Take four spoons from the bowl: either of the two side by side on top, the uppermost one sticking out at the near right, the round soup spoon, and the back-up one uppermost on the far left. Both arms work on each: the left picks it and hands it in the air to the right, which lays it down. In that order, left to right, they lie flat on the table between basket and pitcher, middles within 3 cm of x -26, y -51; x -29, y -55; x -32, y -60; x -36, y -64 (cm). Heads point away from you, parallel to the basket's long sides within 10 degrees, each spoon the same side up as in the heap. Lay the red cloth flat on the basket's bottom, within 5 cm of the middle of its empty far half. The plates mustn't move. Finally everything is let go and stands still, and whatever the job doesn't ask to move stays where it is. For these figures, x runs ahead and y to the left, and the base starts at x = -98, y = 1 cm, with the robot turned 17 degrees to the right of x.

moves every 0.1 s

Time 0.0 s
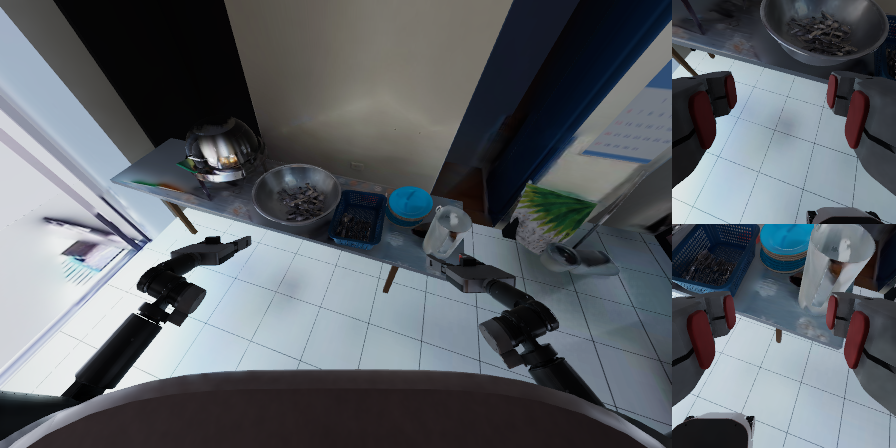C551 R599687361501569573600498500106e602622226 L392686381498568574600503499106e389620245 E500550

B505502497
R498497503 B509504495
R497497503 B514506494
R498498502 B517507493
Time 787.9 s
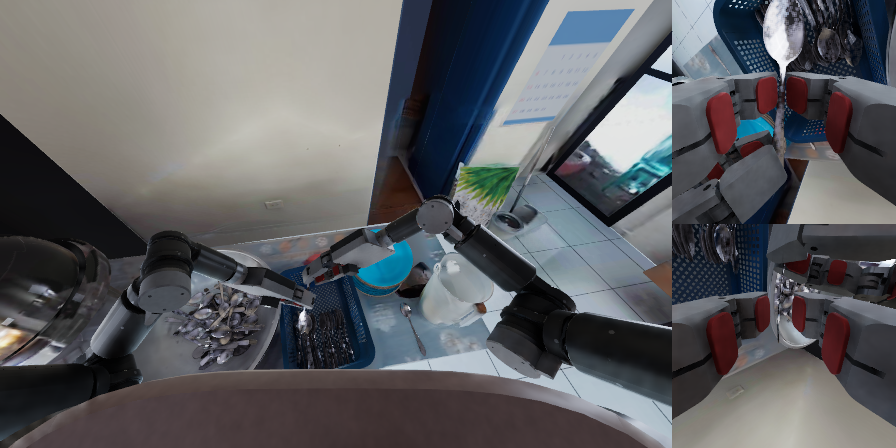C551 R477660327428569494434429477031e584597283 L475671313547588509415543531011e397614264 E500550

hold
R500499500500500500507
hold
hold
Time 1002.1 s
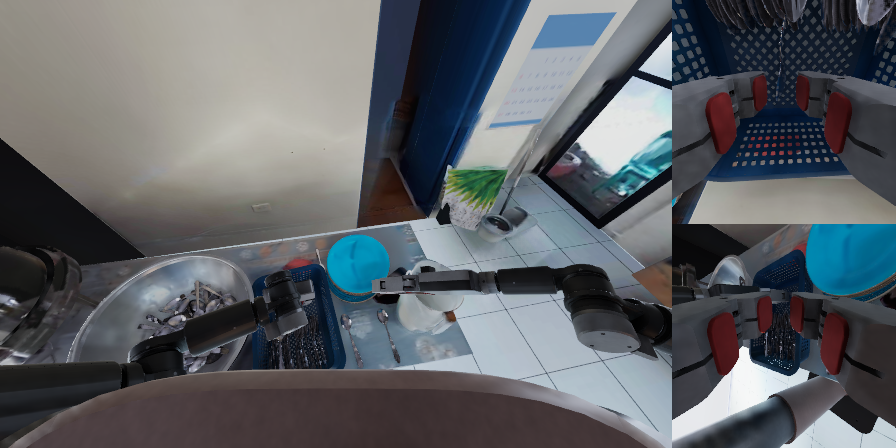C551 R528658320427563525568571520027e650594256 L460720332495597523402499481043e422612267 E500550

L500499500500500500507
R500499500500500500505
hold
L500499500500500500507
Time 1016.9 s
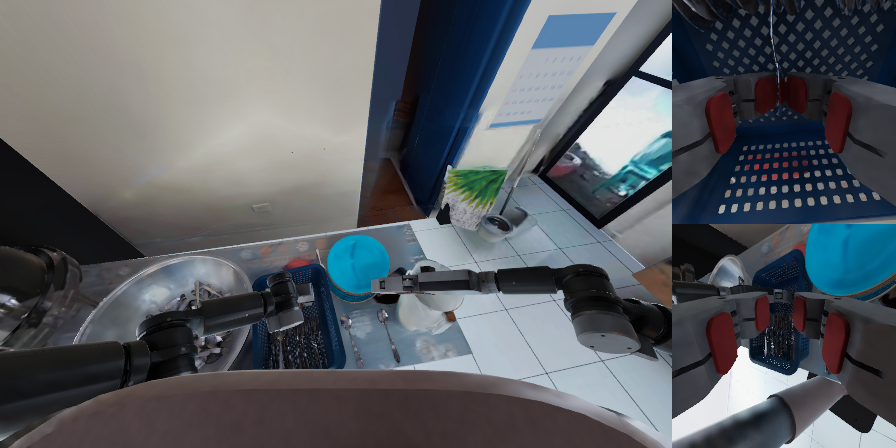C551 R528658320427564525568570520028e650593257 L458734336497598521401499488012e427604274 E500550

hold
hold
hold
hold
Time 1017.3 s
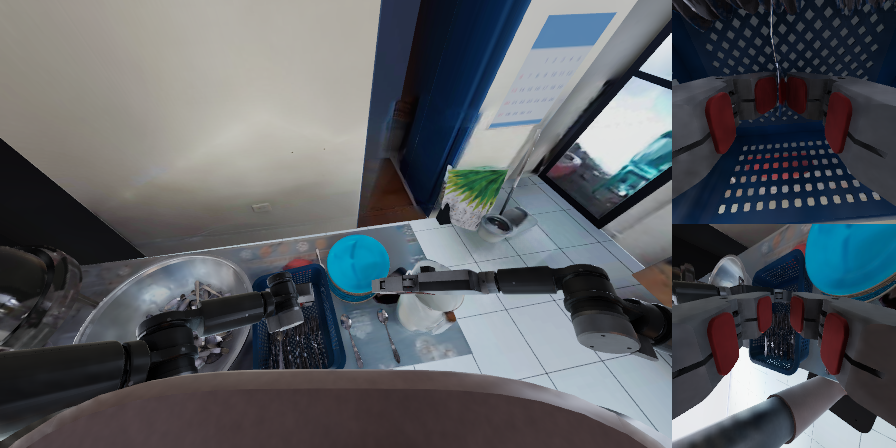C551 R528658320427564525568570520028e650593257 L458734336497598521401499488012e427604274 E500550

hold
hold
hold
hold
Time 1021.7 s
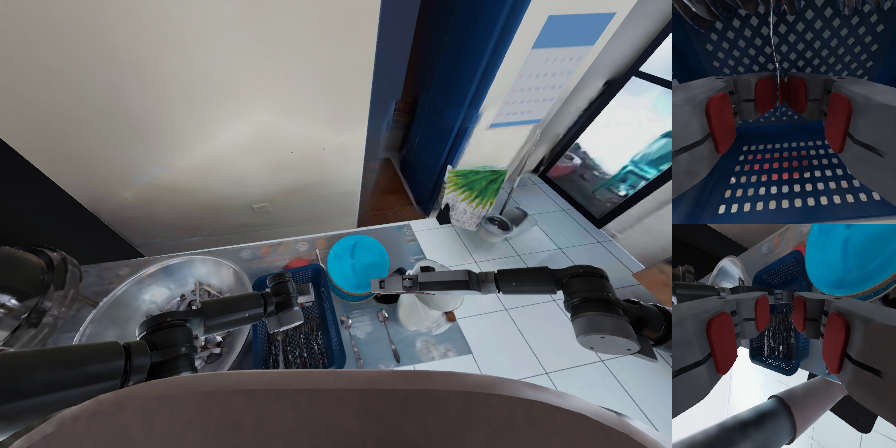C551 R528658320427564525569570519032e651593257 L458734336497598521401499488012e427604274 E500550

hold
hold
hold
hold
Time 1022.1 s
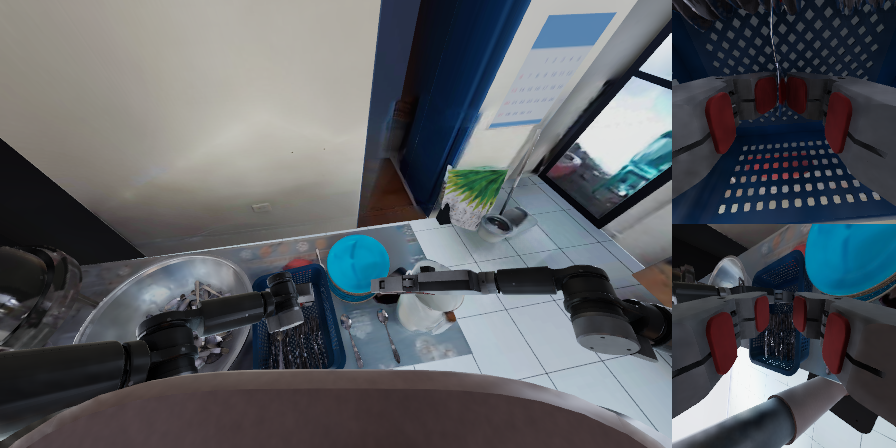C551 R528658320427564525569570519033e651593257 L458734336497598521401499488012e427604274 E500550

hold
hold
R500499500500500500506
R500499500
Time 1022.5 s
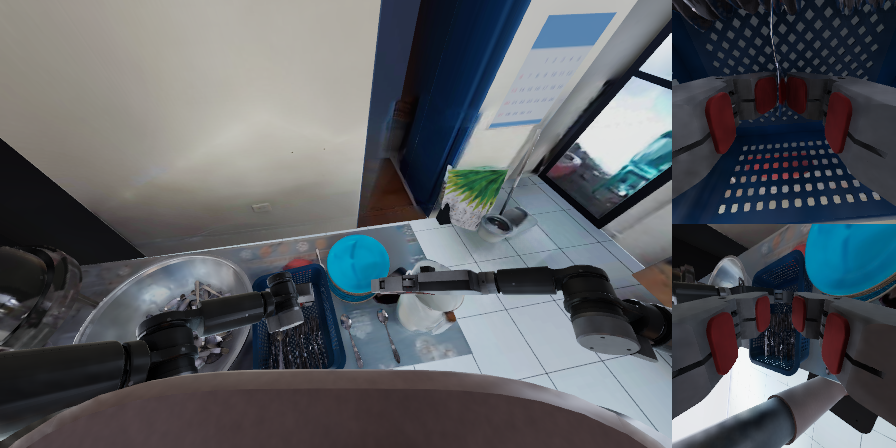C551 R528658320427564525569570519031e651593257 L458734336497598521401499488012e427604274 E500550

R500500499
R500500500500500500506
hold
hold
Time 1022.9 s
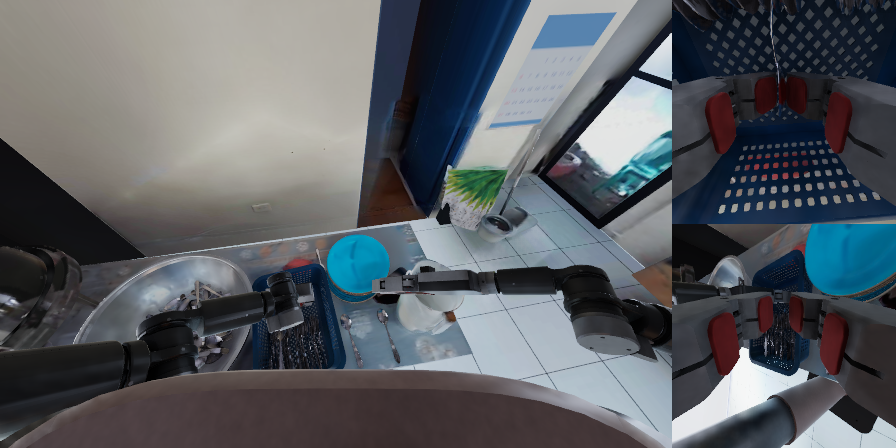C551 R528658320427564525569570519024e651593257 L458734336497598521401499488012e427604274 E500550

R501499500500500500506
R500499499
R500500500
R501500500500500500506
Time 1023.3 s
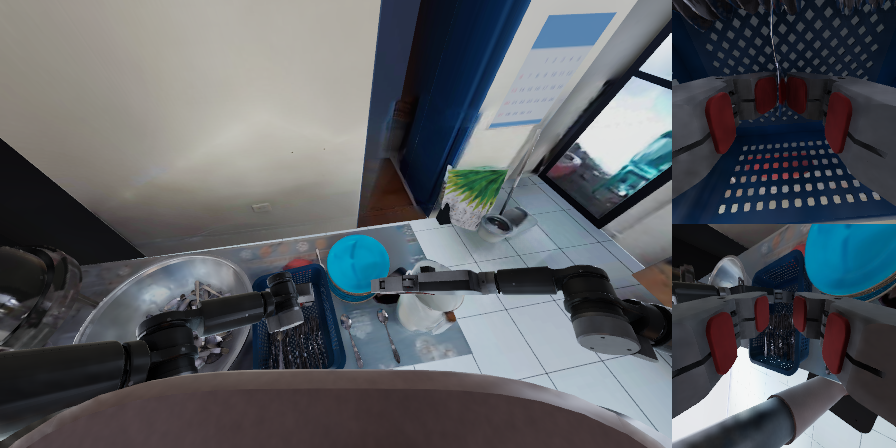C551 R528658320427564525569570519033e651593257 L458734336497598521401499488012e427604274 E500550

hold
L500499501
L500499502
L500499502501500500500
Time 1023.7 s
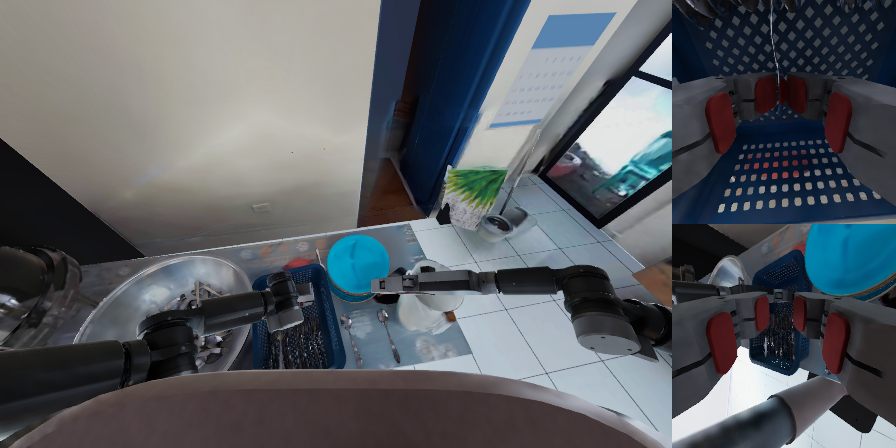C551 R528658320427564525569570519029e651593257 L459734336497598522401499488012e427603275 E500550

L500498502502500500500e496507495
L499499502
L499499501501500501500
L500498502
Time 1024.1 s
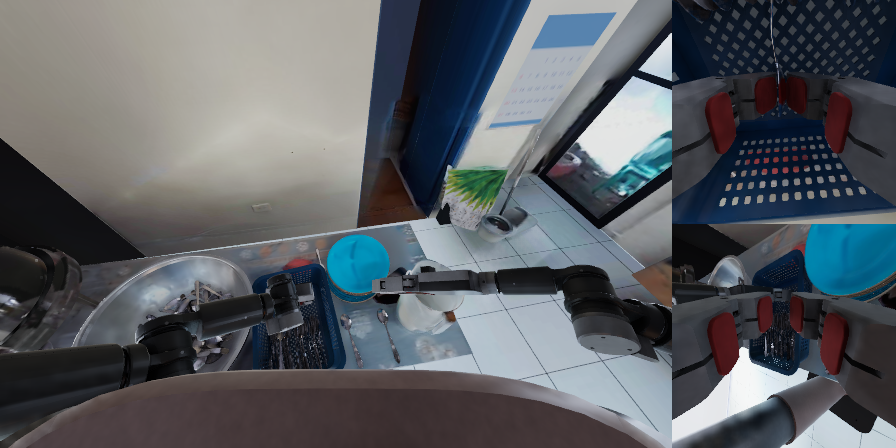C551 R528658320427564525569570519029e651593257 L458733337496597523401499488012e426605273 E500550

L500499502501500500500
L499499502e496505496
L500499502502500500500
L500499502
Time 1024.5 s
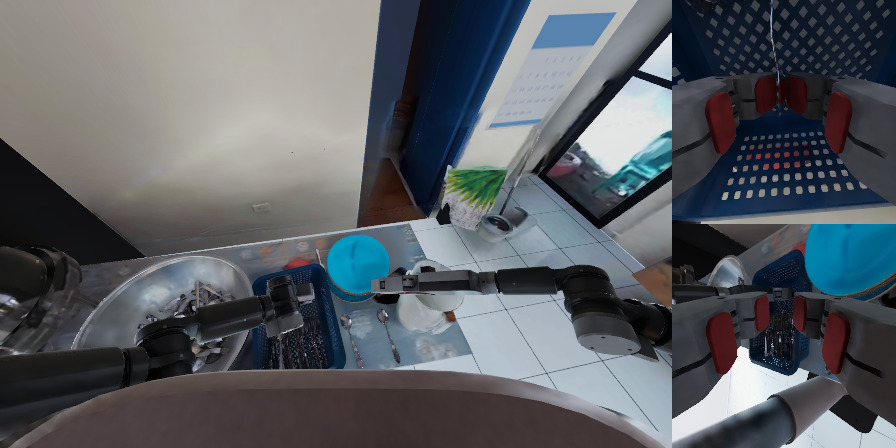C551 R528658320427564525569570520033e651593257 L459733338496597526401499488012e426606272 E500550

L499499501
L499498502501500501500
hold
L500499501
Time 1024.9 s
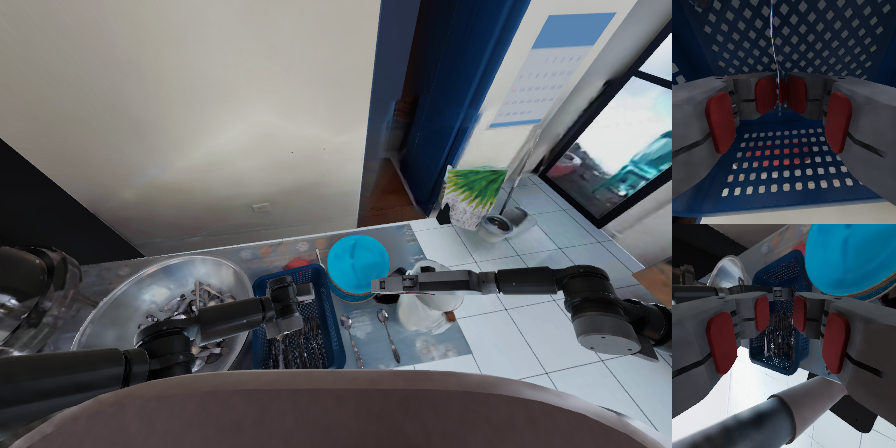C551 R528658320427564525569570520030e651593257 L458732339496596527401499488012e425607272 E500550

L500499502501500500500
L500498502502500500500
L500498502
L500499502501501500500
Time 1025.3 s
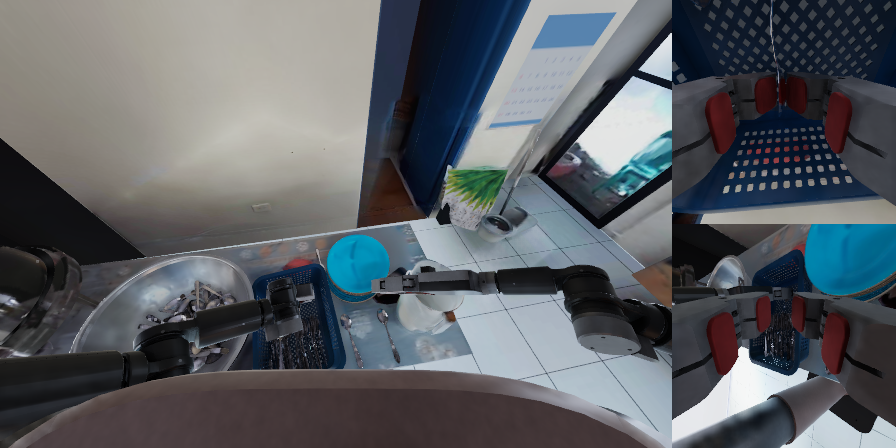C551 R528658320427564525569570520030e651593257 L458732339496596528401499488012e425608271 E500550

L500498503
R500500500500500500506 L500498502502500500500
L500498502
L499499501501500501500
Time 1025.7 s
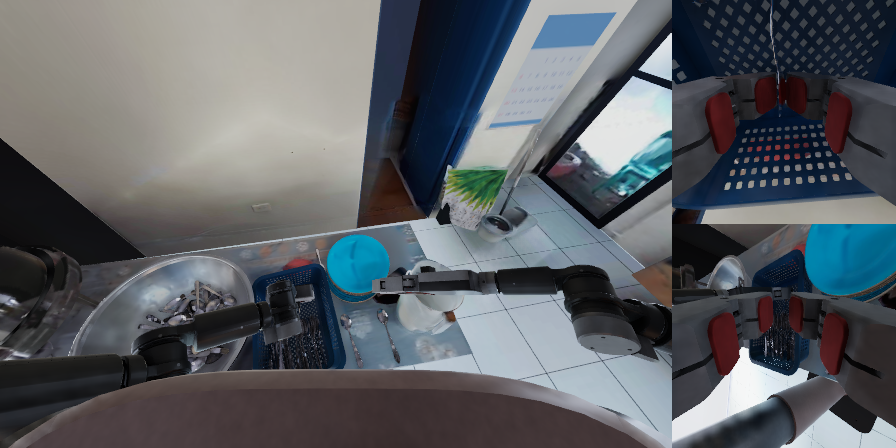C551 R528658320427564525569570520028e651593257 L458731340495595530401499488012e424609270 E500550

R500499500500500500506 L499499502
L500499502501500500500
L500498502e499504494
R500500500500500500505 L500498502502500500500
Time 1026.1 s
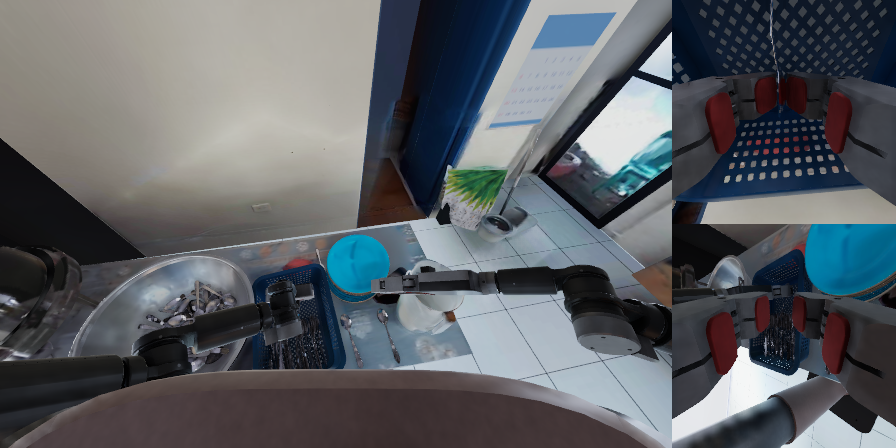C551 R528658320427564525569570520032e651593257 L458731342495594533401499489012e424610269 E500550

L500499501
L500499501501500500500
L499498502502500501500
L500498501
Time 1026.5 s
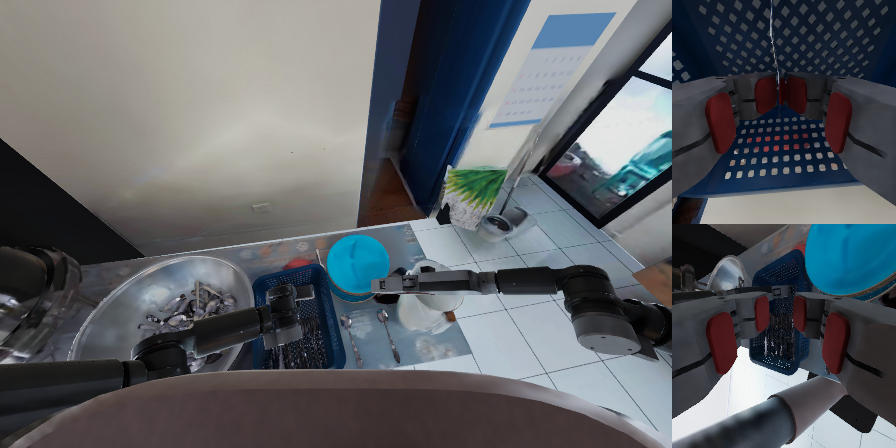C551 R528658320427564525568570520030e651593257 L458730342494594535401498488012e424611267 E500550

L500498501
L500498502502500500500
L500498502
L499499500
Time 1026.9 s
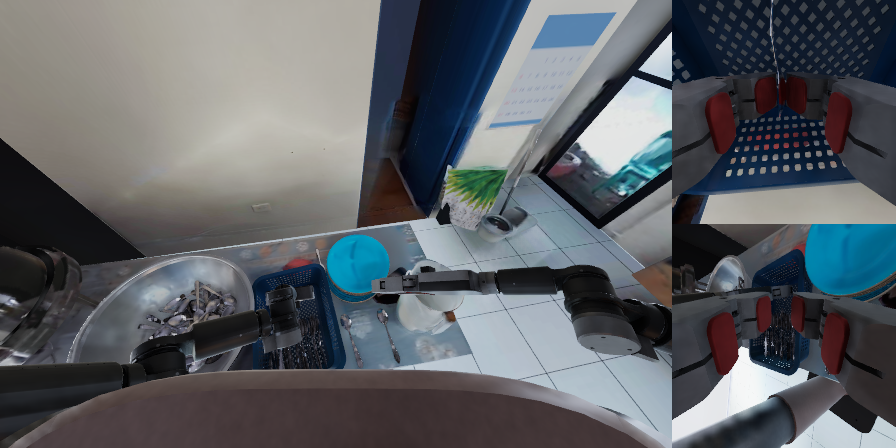C551 R528658320427564525568570520029e651593257 L458730342494593536401498488012e423612266 E500550

L500498502502500500500
R500500500500500500506 L500498502
L499499500501501501500
L499498502
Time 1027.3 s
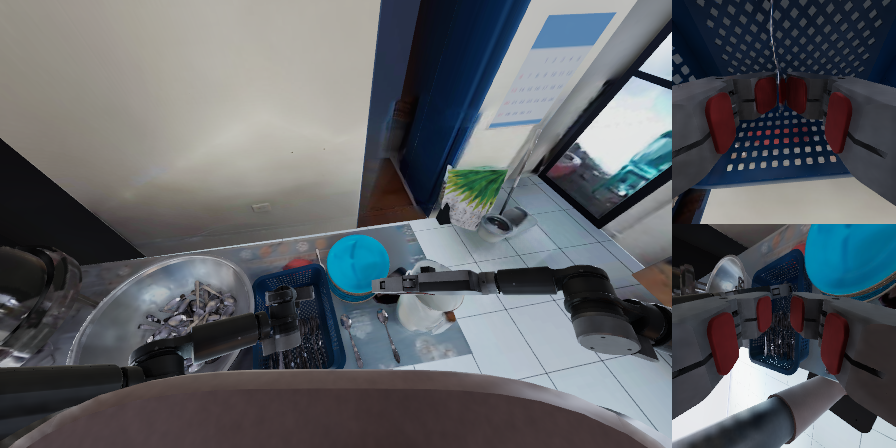C551 R528658320427564525569570520027e651593257 L458729343494592538401498488012e422613265 E500550

R500499500500500500505 L500498502501500500500
L500498502502500500500
L500498501
R500500500500500500506 L500498501502500501500
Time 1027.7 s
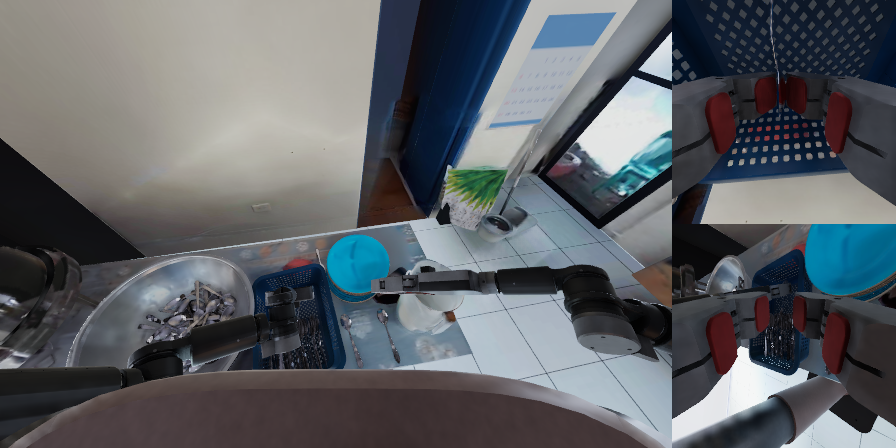C551 R528658320427564525569570520032e651593257 L458728344494591541401498488012e422613264 E500550

L500498501e503502494
L499498501
R500500500500500500505 L500498501501500500500
L500498501502500500500
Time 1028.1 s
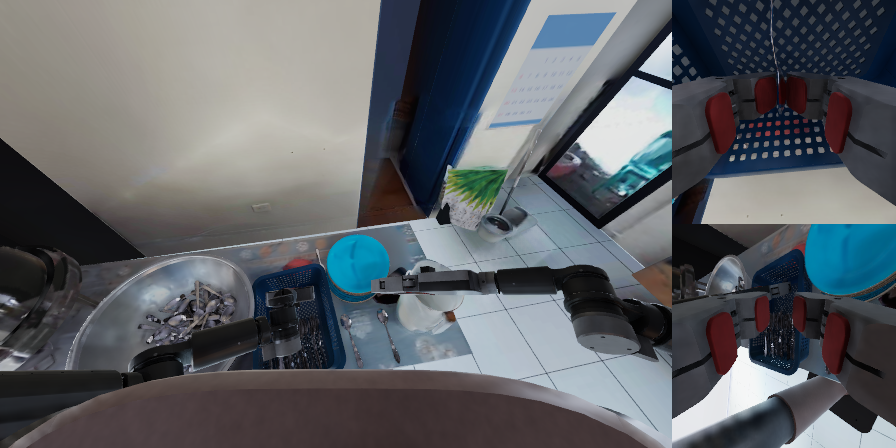C551 R528658320427564525569570520032e651593257 L458727345493590542401498489012e423614263 E500550

L500498500
L499498501502500500500
L500498502
L500499500501500501500
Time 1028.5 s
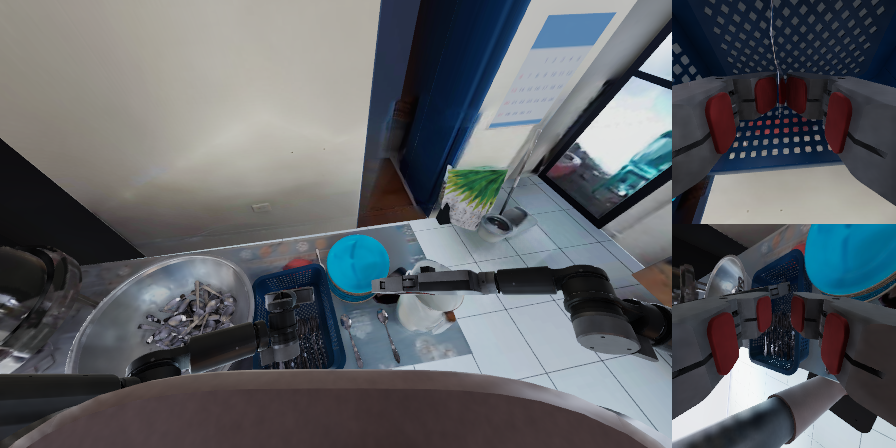C551 R528658320427564525569570520027e651593257 L457726345493589545401498488012e422615261 E500550

L500497501
R500499500500500500506 L500497502502500500500
L499498501
L499499500501500501500
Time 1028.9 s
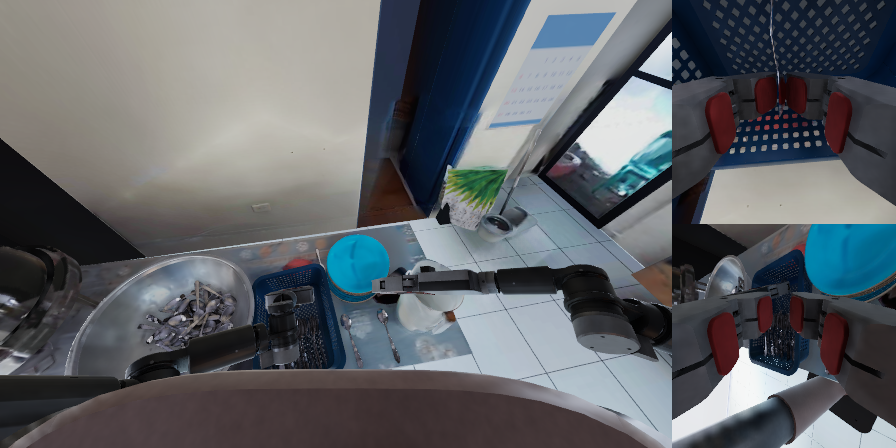C551 R528658320427564525569570520029e651593257 L457725346492588547401498488012e421616260 E500550

R500500500500500500506 L501498501502500501500
L501497501e502502493
L501498501501501500500
L500498500501500500500
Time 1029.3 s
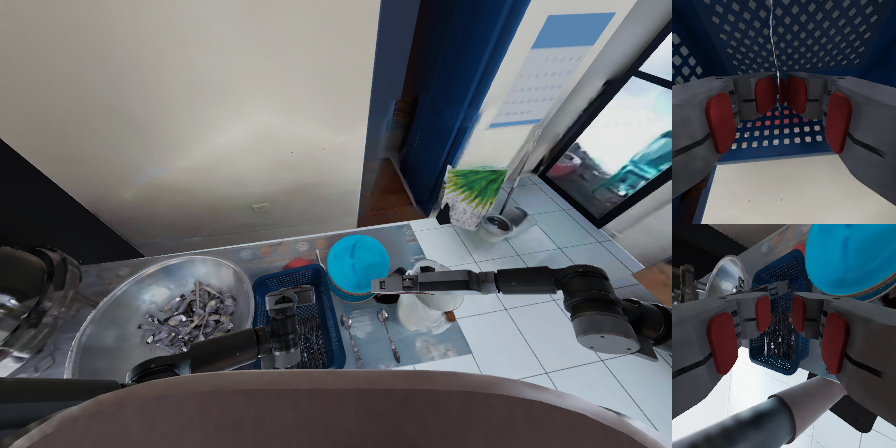C551 R528658320427564525569570520031e651593257 L457724346492587549401497488012e422616259 E500550

R500499500500500500505 L499497500502500500500
R501500500 L500498501
L500498501501500500500
R500499500500500500506 L500497501502500501500
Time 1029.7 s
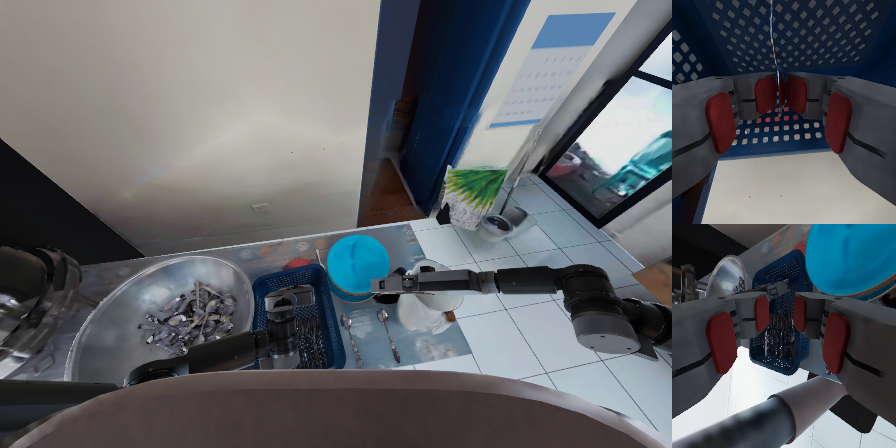C551 R528658320427564525568570520032e651593257 L457723347492586551401497488012e421617258 E500550

L500497501
L500498501501500500500
R500500500500500500506 L500498501502500500500
L500498501
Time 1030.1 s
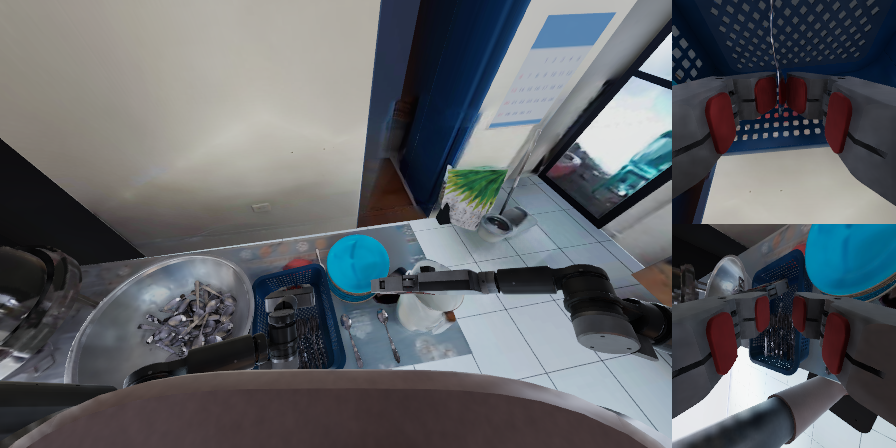C551 R528658320427564525568570520028e651592257 L457723347491584553401497488012e421618257 E500550

L500498501
R500500500500500500505 L500497501502500500500
L500497501e503501493
L500499500501500501500e504501494
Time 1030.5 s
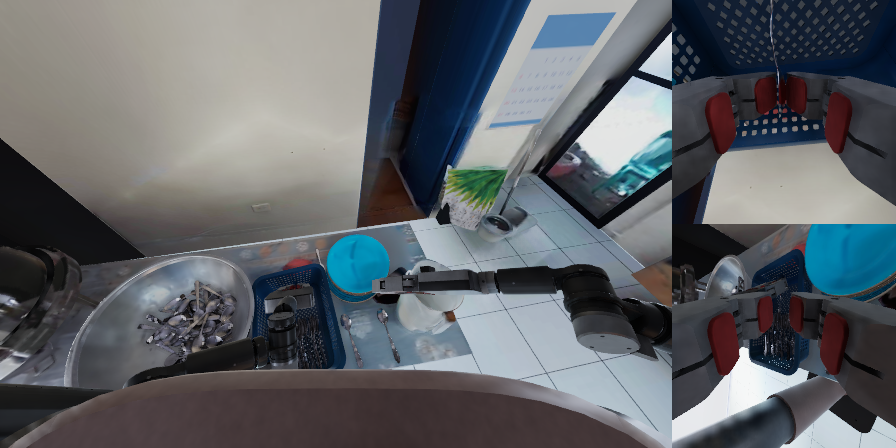C551 R528658320427564525569570520028e651592257 L457721347491583555401497488012e421618255 E500550

L499499499501500501500
L500497501
L500497501502500500500
L500498501
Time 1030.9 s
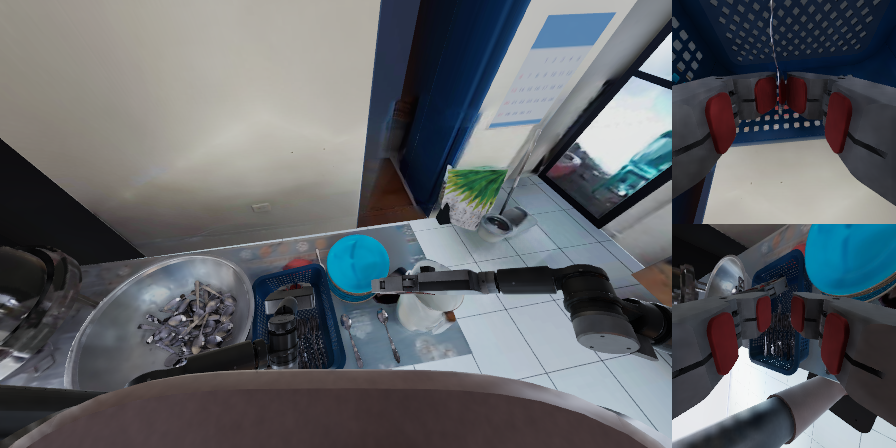C551 R528658320427564525569570520028e651593257 L457720348491582556401497488012e422618254 E500550

R500499500500500500505 L500498500501500501500
R500499500 L500497501502500501500
L500497501
R500500499500500500505 L500498501
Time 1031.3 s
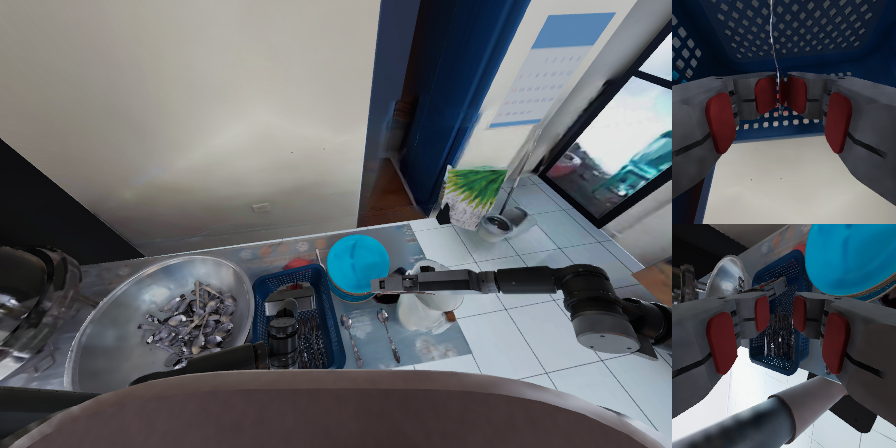C551 R528658320427564525569570520031e651592257 L457720348490581558401496488012e421619253 E500550

L500498501501500500500
L500498501502500500500
R501499500500500500507 L500498501
L500497501501500500500
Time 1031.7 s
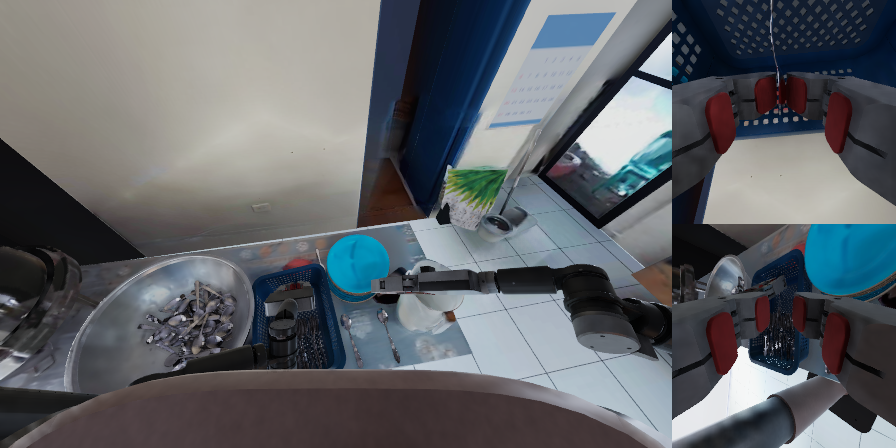C551 R528658320427564525569570520032e651592257 L457719348490580560401497488012e421619253 E500550

L500497501502500500500e503501494
R500500500500500500505 L500498500e503501494
L500499499501500501500
L500498500
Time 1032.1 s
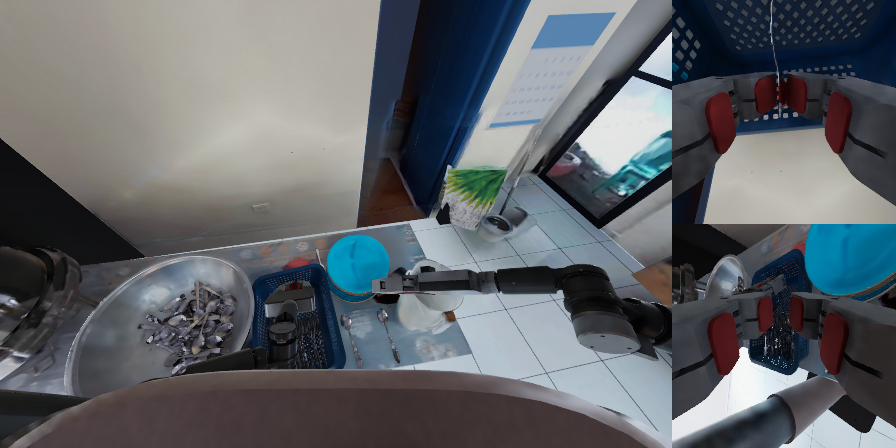C551 R528658320427564525569570520028e651592257 L457718349489578562401496488012e422619251 E500550

L500497501501500500500
L500498501502500500500
L500498501
L500497501
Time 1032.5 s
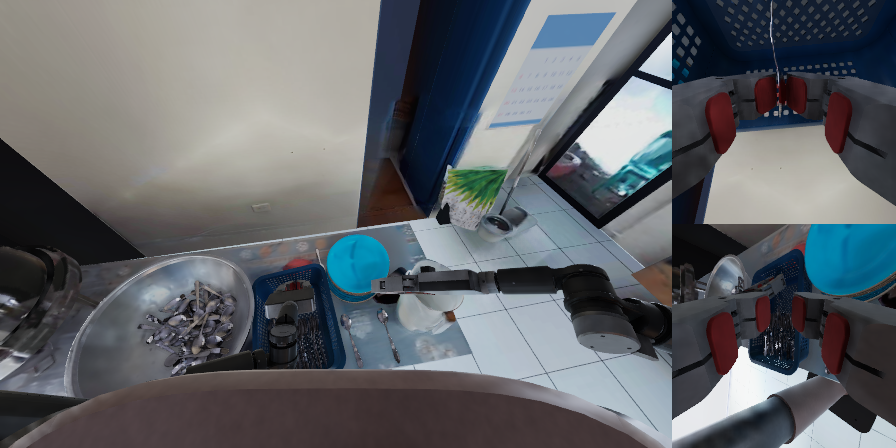C551 R528658320427564525569570520031e651592257 L457717349489577563401496488012e422620251 E500550

L500497501501500500500
L500498500
L500498500501500501500
R500500500500500500506 L500498501502500501500
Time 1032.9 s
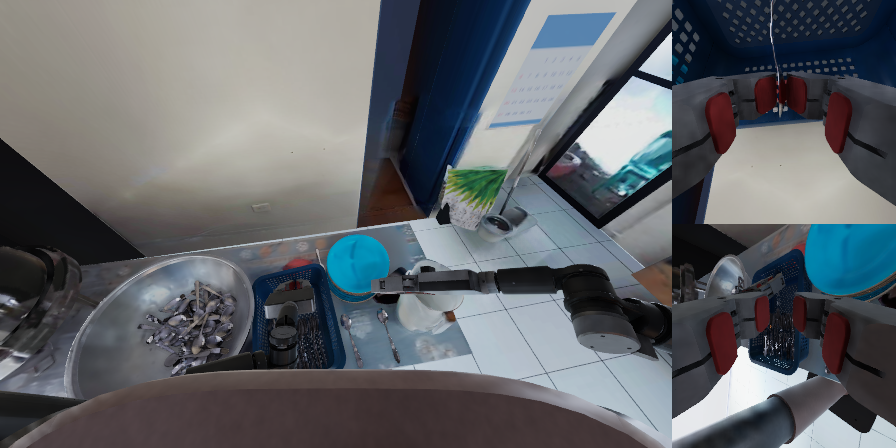C551 R528658320427564525569570520032e651592257 L457716349489576564401496487012e421620250 E500550

L500497501
L500497501
L500498501501501500500
L500498500e502501494
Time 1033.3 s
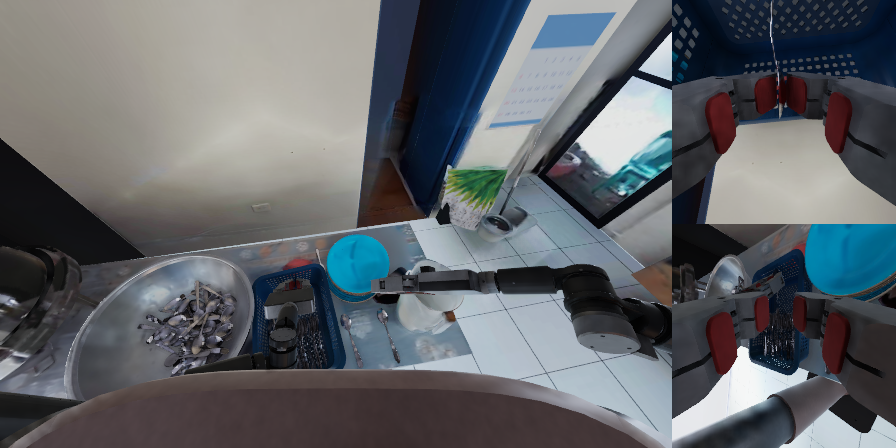C551 R528658320427564525568570520029e651592257 L456715350489574566401496488012e421620250 E500550

L500498500501500501500e504500495
L500498500
L500497501502500500500
L500497501
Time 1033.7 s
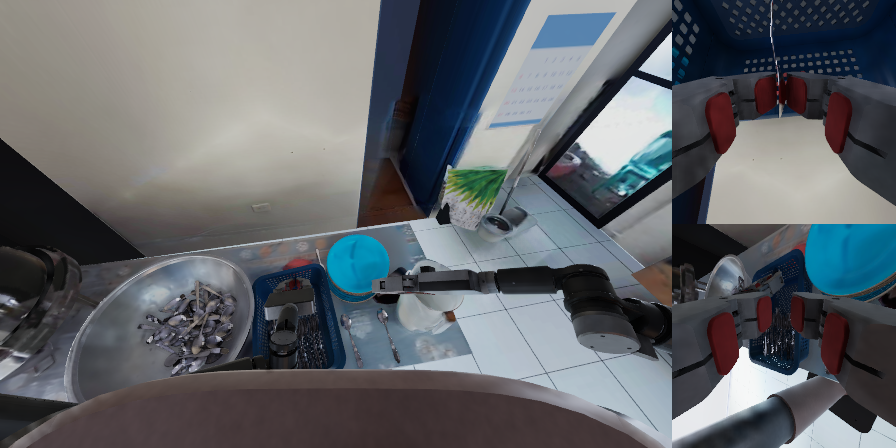C551 R528658320427564525568570520028e651592257 L457714350489573567401496488012e422620248 E500550

L500498500
L500498501501500500500
L500498501
L500497501
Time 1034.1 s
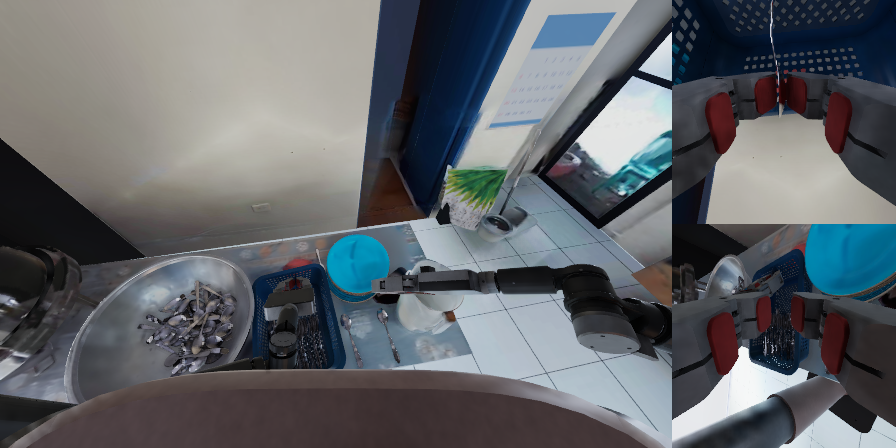C551 R528658320427564525568570520031e651592257 L457713350489572568401496488012e421620248 E500550

R500500500500500500505 L500497500
L500497500501500501500
L500498500
R500499500500501500507 L500498500
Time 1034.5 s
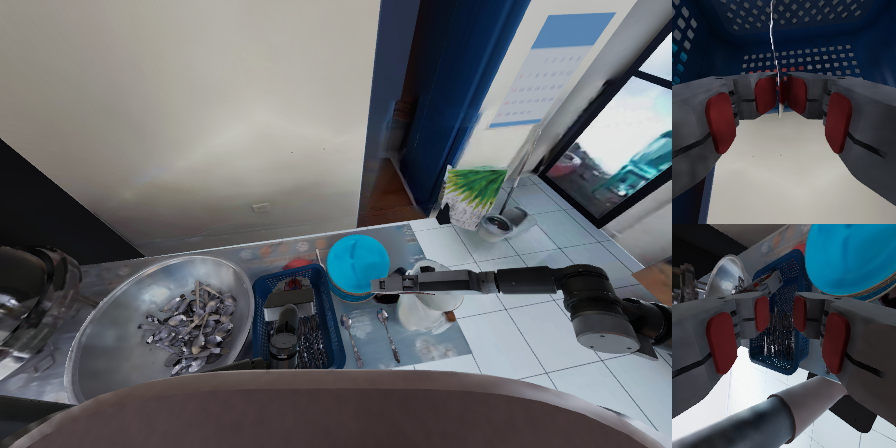C551 R528658320427564525569570520032e651592257 L456712350488572569401495487012e421621247 E500550

L501497501
L501497501
R500500500500500500506 L500497500501500500500
L500497500
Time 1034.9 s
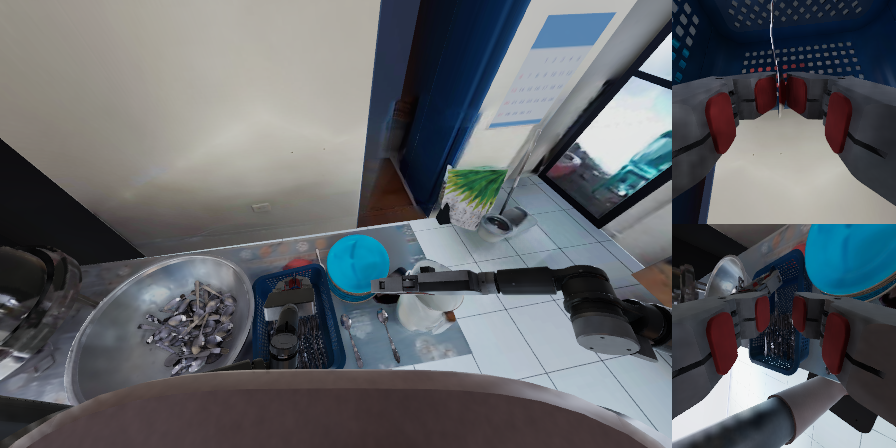C551 R528658320427564525569570520028e651593257 L457711350488571569401495487012e421621247 E500550

L500498500
L500497501
L500498500
L500498500
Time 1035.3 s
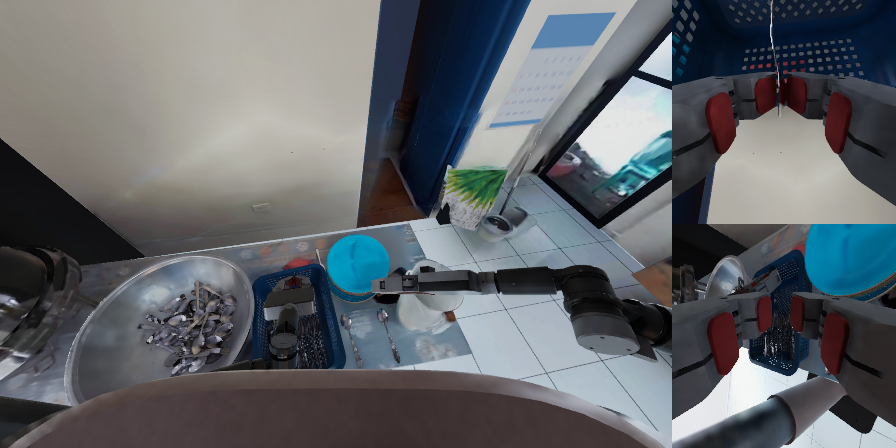C551 R528658320427564525569570520027e651593257 L457710351488571570401496487012e421621247 E500550

L500497500
R501499500500500500505 L501497501
L501498500
L500498500e501500494
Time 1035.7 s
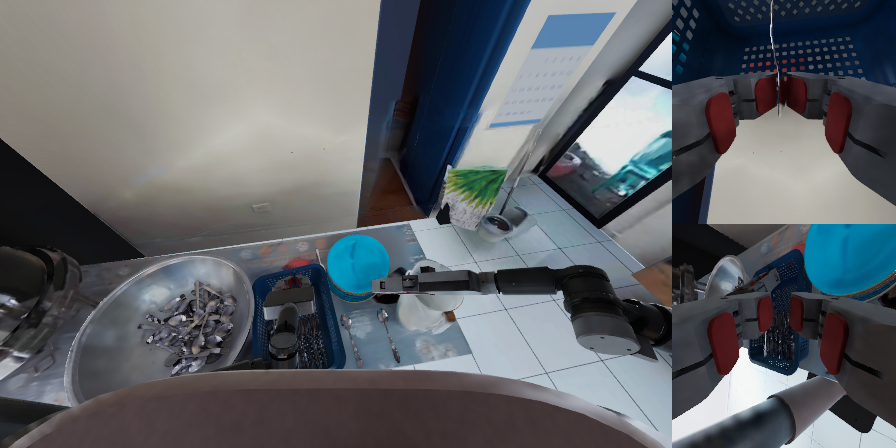C551 R528659320427564525569570520025e651593257 L456709351488571570401495487012e421621246 E500550

R500500500500500500506 L500497500e501500494
L500497499
L500497500
R500499500500500500506 L500498500
